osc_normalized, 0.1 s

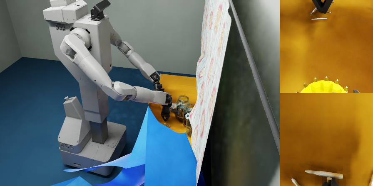R 610 -3 13, 0 1 -100, 10 -99 -1, 3. L 521 163 75, 40 -77 -51, -89 -46 0, 45. Base. Camera 886 -1493 1303, -26 78 -56, 95 31 0

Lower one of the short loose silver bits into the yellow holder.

[0.000, 0.000, 0.000, 0.000, 0.000, 0.000, 1.00, 0.000, 0.000, 0.000, 0.000, 0.000, 0.000, 0.22, 0.000, 0.000, 0.000]
